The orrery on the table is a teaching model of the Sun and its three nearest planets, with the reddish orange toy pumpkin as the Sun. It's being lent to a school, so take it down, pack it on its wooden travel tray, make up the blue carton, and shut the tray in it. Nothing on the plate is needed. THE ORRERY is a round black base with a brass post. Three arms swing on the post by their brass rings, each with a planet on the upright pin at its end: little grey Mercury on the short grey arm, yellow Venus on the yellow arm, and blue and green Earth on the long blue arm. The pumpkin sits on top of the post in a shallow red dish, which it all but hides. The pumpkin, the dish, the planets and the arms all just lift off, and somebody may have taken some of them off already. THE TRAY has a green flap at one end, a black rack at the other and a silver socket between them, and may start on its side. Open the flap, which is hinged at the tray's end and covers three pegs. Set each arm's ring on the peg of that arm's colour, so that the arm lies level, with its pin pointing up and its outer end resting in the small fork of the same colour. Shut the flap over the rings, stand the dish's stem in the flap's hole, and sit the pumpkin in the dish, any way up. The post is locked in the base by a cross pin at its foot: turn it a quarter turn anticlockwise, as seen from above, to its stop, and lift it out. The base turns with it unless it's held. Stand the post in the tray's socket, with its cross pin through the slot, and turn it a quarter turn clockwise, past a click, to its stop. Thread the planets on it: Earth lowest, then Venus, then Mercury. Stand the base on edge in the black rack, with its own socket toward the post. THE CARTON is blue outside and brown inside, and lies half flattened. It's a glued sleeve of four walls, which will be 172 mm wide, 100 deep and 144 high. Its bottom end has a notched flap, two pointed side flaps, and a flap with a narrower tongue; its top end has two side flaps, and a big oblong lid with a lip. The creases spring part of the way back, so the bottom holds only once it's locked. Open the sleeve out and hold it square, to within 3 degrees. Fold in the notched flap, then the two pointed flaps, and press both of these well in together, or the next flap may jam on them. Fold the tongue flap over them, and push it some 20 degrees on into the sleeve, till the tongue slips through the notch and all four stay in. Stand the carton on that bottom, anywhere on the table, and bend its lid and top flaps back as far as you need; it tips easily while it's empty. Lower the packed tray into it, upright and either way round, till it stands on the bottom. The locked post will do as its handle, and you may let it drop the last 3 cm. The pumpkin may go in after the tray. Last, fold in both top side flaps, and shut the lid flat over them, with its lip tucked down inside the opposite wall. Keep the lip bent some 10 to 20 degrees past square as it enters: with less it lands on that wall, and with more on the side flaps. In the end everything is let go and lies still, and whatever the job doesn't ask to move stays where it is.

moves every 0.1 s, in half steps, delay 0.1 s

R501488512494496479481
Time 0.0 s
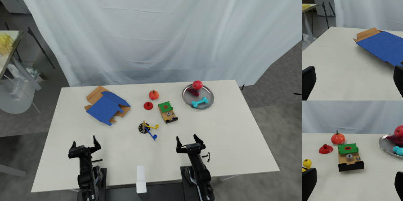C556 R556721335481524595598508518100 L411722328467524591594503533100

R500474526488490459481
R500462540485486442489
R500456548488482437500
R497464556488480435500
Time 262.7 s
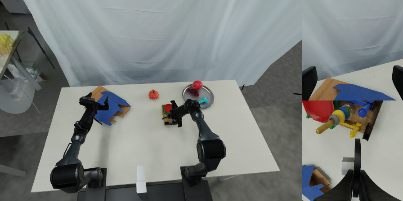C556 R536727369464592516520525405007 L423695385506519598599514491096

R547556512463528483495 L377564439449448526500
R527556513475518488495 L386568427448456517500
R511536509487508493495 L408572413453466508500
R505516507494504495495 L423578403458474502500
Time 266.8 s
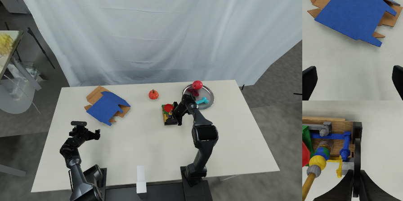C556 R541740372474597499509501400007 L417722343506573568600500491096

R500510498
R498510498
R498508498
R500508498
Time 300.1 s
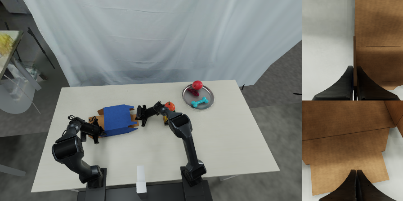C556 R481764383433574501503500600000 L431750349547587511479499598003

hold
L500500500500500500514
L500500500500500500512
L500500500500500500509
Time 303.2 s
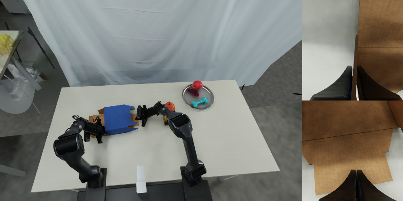C556 R481764383433574501503501600000 L435754351547587511479500598005

L500500500500500500495
L500500500500500500495
hold
hold
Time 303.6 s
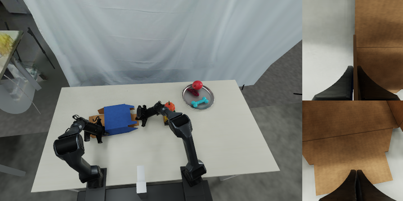C556 R481764383433574501503501600000 L435754351548587511479499598003

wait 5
R514476501
R528450501
R554426503500504498500
R575402511502508498500
R589412534511522487500 L503488484500504500498
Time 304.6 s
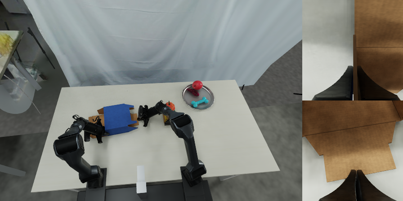C556 R487759382436576500503502600000 L435754351548587511478500598003

R596434551516534473500 L509478469
R592450567523546466500 L515482447500506500498
R589452578529552465500 L518488435502508500498
R584432590539554473500 L520496432504510500498
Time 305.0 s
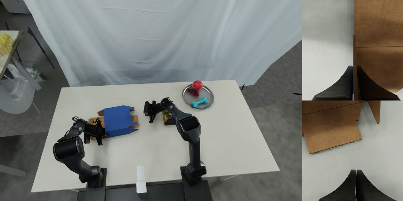C556 R502753389452586517520492598000 L437752344548587509478501598003

R576414595546552480500 L521498430504512500498
R560388594553548493500 L518500437504512500498
R548370593558544499500 L515502443504512500498
R523374576565532512500 L510500459504510500498
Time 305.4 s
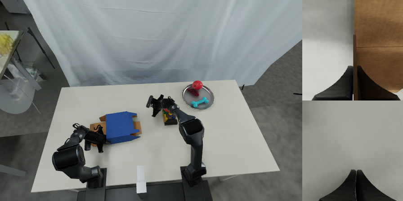C556 R514742403470583548542467584000 L440752333549587507482502598003

R502384564570524521500 L507500470506508503498
R478402542562510530500 L503498484506506503498
R459412528551500535500 L501498492504506502498
R445424507533490535500 L498498498504504500498
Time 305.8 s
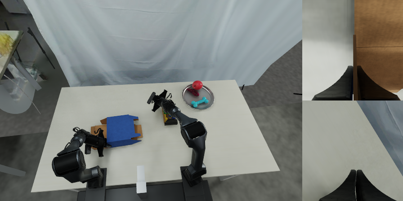C556 R513733411469562572553448567000 L441752330549587507484501599003

R456436500520490528500 L498498498504504500498
R449444487512484527500 L498498498504504500498
R441452468503474532500 L498498498504504500498
R426458449496466542500
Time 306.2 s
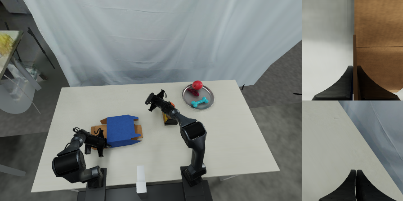C556 R505730409456554572554452569000 L441753330549587507484501599003

R425466419484458545500
R433470397476454542500
R453474381467456535500
R467478373461456529500
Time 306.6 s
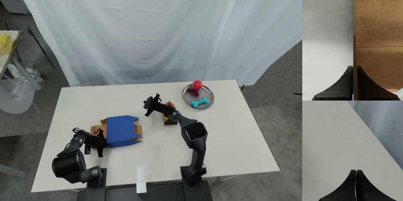C556 R493731394430551550542472586000 L441752329548587508485500599003

R481480382462462523500
R486480392464466519500
R491478421474476516500
R495474443483482512500
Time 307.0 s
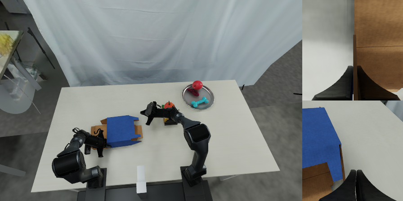C556 R490732375418553523525496597000 L441752329549587507485500599003

R499472472493492509500
R501470490499498508500
R502470502503500506500
R504470504503502506500
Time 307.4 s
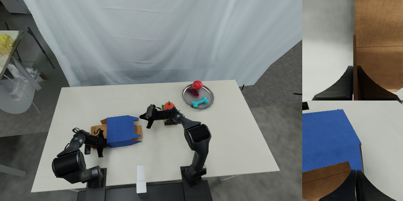C556 R489733370416552517520501598000 L441752329549587507485500599003

R503468506503502506500
R503468506503502506500
R502474504504502504500
R500482504
